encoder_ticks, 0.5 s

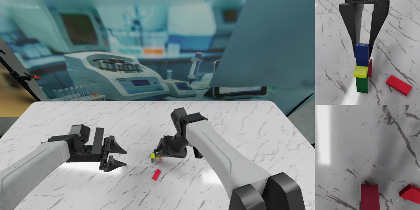R joints 15 127 105 -63 -21 104, 415 -4 78, -2 37 -93, -100 -4 1, 16. L joints 7 114 78 -49 67 85, 389 132 83, 15 -91 -39, -99 -16 -1, 46. Camera 182 -12 619, 69 1 -72, 1 -100 -1
2222,3493,3240,1335,1805,3234,16,2130,3349,2937,1495,2812,3017,46

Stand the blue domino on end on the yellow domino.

2222,3493,3241,1335,1805,3234,63,2130,3349,2937,1495,2812,3017,46
